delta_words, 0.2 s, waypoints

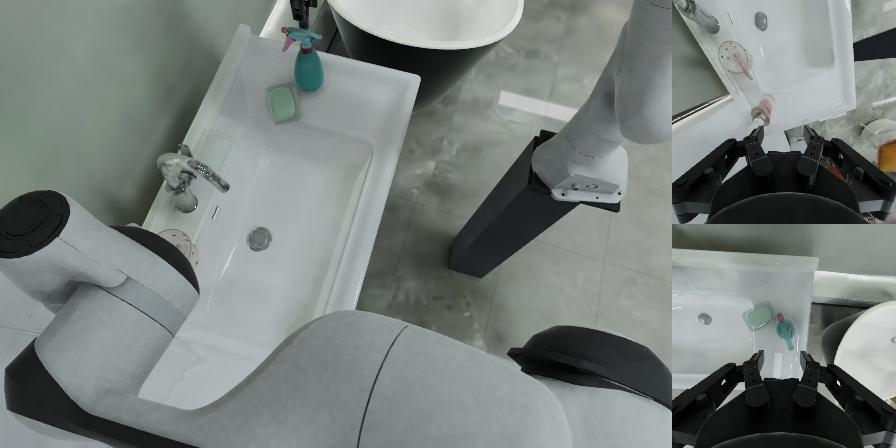R -60 735 762, -1 100 1, 27 -1 96, 56. L -297 667 82, -12 98 -15, 79 0 -61, 64. Camera 963, 0 94 35, 100 0 0

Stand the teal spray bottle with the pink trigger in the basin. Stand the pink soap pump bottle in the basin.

R left 19 down 19 away 11 ccw 6 tipleft 1 open 1 L left 50 down 16 away 13 tipnear 1 cw 3 tipleft 1 open 1
